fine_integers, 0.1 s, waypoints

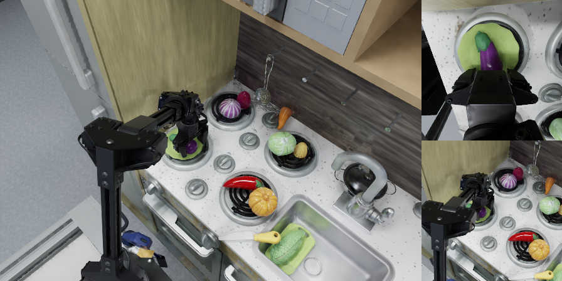R 315 175 43, 0 -1 -100, 100 -2 0, 49. Camera 24 -193 724, 40 42 -82, 73 -68 1
31510,17532,4338,22401,21918,-104,4944

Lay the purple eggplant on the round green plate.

31762,17695,11341,22403,21922,-129,5040
